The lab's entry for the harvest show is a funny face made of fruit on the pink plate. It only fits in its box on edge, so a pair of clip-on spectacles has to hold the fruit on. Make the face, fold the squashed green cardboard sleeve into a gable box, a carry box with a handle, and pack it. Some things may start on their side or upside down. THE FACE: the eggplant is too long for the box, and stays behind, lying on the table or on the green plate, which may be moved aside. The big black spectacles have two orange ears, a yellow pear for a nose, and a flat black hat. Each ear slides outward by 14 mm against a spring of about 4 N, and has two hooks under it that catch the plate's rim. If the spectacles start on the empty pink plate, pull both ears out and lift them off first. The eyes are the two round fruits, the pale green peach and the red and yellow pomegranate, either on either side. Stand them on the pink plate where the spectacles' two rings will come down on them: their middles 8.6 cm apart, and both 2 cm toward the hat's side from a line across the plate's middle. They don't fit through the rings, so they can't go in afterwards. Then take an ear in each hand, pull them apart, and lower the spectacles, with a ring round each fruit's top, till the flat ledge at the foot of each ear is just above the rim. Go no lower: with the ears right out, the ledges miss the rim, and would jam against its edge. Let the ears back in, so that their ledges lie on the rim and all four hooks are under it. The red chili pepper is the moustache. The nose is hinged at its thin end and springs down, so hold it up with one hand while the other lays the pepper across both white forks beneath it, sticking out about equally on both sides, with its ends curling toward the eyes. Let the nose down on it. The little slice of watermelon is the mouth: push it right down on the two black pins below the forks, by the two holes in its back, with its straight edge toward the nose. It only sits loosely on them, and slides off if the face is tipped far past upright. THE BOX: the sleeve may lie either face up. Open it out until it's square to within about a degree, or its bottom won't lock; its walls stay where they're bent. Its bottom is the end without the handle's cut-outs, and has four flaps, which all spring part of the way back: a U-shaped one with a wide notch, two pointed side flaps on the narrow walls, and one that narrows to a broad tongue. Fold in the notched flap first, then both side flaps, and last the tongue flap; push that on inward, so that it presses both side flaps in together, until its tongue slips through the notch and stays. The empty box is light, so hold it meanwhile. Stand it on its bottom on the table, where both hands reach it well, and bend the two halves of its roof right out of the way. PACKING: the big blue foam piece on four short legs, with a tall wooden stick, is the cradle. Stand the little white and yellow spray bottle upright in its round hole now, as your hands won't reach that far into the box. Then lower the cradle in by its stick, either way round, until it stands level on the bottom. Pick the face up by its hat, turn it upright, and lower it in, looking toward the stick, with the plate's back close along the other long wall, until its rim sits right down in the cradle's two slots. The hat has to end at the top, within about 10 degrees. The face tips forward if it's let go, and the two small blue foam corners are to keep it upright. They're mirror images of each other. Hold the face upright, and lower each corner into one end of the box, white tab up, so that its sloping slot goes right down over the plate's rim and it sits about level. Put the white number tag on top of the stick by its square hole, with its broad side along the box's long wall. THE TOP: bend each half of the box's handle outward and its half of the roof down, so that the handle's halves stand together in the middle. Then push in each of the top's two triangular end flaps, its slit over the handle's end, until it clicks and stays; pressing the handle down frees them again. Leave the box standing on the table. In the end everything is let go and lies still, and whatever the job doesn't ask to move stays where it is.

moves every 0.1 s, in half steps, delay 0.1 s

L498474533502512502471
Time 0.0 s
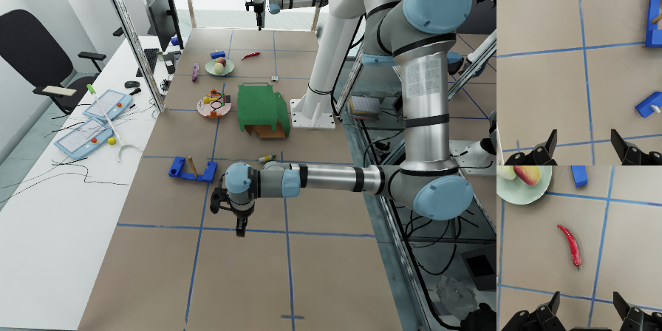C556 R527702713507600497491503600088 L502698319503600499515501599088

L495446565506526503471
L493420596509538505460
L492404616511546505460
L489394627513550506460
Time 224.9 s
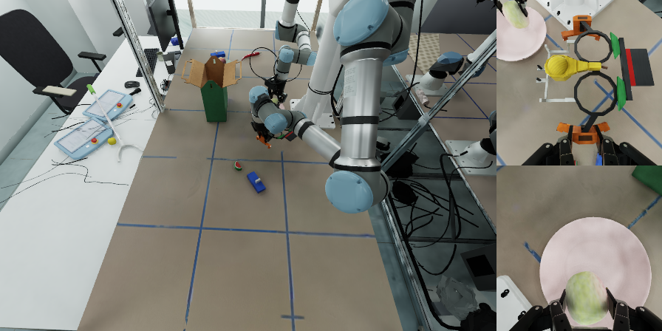C556 R548737530487598488432500573065 L526712433515598514568501427039

R500508500
R500508500
R500508500
R502508498
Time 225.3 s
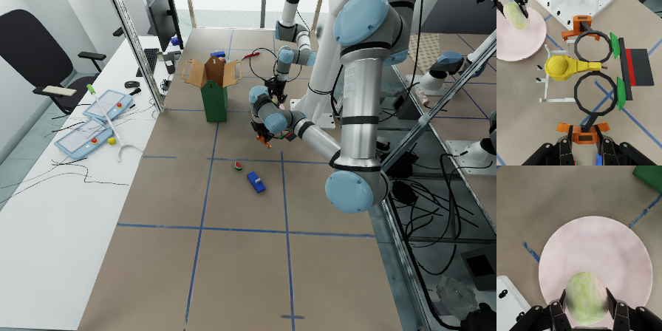C556 R548738530487598488432500573065 L526712433515598514568501427039

R502506498
R502506498
R500506498
R500506500
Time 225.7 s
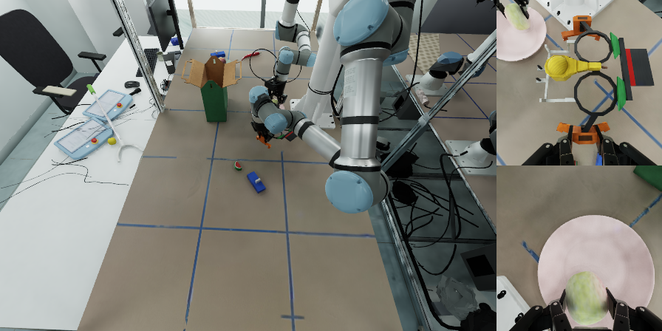C556 R548738530487598488432500573065 L526712433515598514568501427039

R500506500
R500506500
R500506500
R500506500
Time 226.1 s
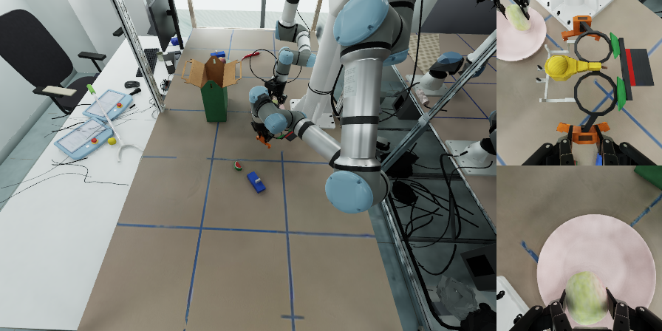C556 R548739530487598488432500573065 L526712433515598514568501427039

R500506498
R500508498
R500500500
hold
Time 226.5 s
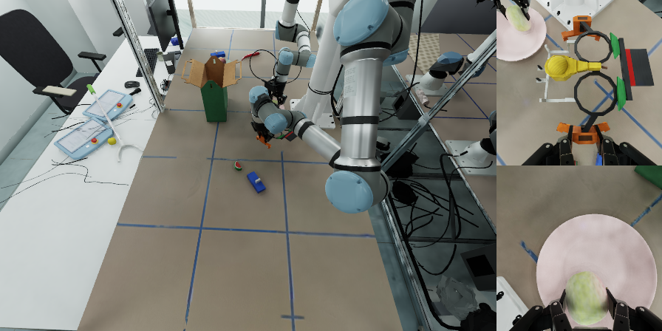C556 R548740530487598488432500573065 L526712433515598514568501427039

hold
R500496502
R500494502
R498492502
R498492500
R498494500
R498494500
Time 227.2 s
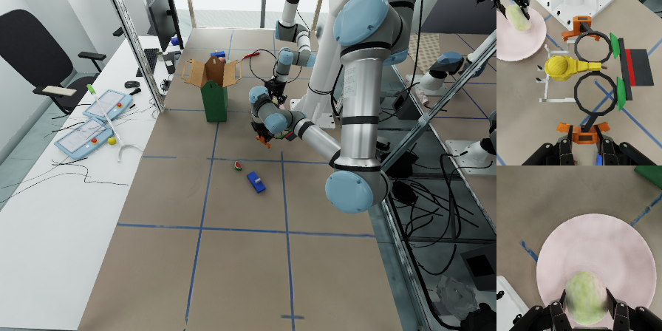C556 R548739530487598488432500573065 L526712433515598514568501427039

R498496498
R498496498
R498496498500500500523
R498496498500500500523
R498496498500500500523
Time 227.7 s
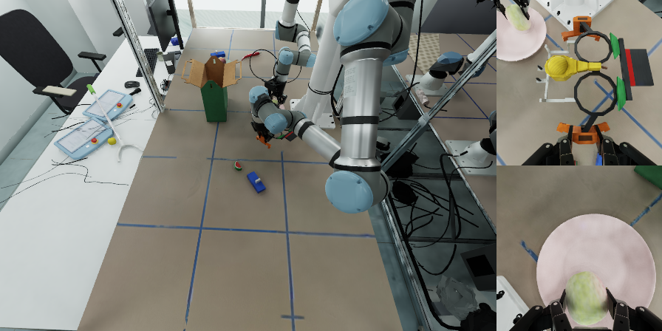C556 R548739530487598488432500573065 L526712433515598514568501427039

R498496498500500500523
R498496498500500500523
R498496498500500500507
hold
